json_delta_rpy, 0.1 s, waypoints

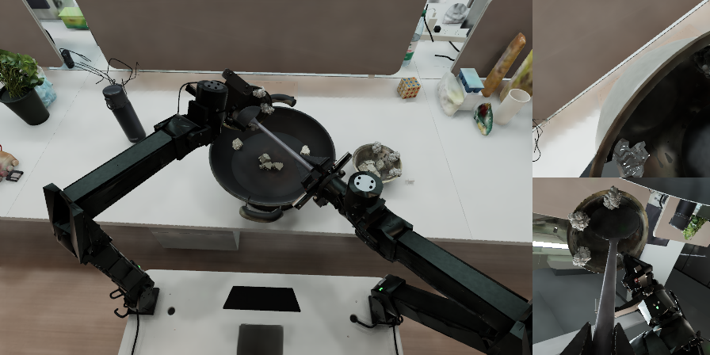R 264 -84 274, 76 65 -7, -63 70 -33, 15. L 442 114 298, 92 -2 -38, -26 -77 -58, 4. Camera -178 -34 855, 56 4 -83, 4 -100 -2

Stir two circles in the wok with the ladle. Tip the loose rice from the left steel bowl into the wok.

{"right": {"position": {"x": -8.6, "y": -5.5, "z": -21.3}, "rotation": {"roll": 0.5, "pitch": -0.7, "yaw": 0.8}, "grip": 0.00}, "left": {"position": {"x": -0.3, "y": 0.4, "z": -0.2}, "rotation": {"roll": 0.0, "pitch": -0.1, "yaw": 0.0}, "grip": 0.00}}
